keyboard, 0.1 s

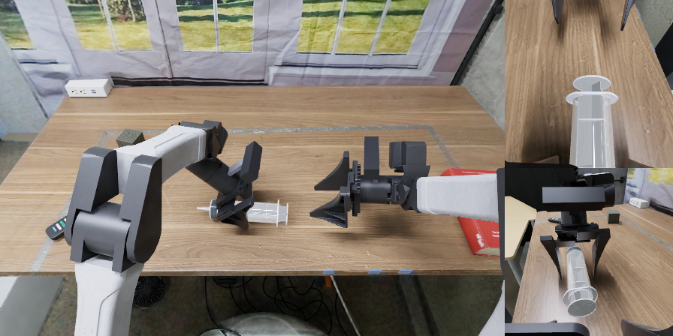R 139 544 420, -94 23 25, 26 2 97, 74. L -21 606 436, 70 71 -11, -13 -3 -99, 74. Camera 627, -1 72 69, 100 1 0

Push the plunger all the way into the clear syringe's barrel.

L> a7 r10 x1
